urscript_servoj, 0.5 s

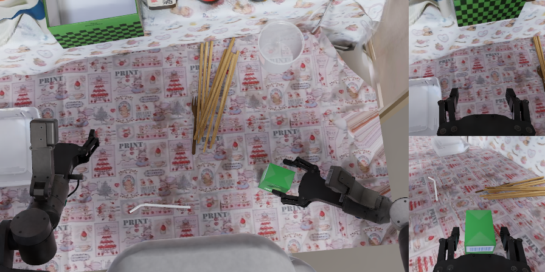R joints -16 31 -12 -59 14 -40 55, 244 -195 95, 44 83 -34, 89 -46 0, 63. L joints 37 10 -2 -120 -7 30 -7, 355 222 219, 78 -13 -61, -16 -99 1, 72. Camera 85 -10 1309, 21 -2 -98, -10 -99 0
servoj([-0.2761, 0.5414, -0.2158, -1.0346, 0.2526, -0.6960, 0.9641]) # right
rq_move(34) # right
servoj([0.6420, 0.1725, -0.0419, -2.0946, -0.1183, 0.5196, -0.1146]) # left
rq_move(0) # left

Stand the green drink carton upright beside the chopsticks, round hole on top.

servoj([-0.2641, 0.5227, -0.2259, -1.0268, 0.2338, -0.6831, 0.9459]) # right
rq_move(116) # right
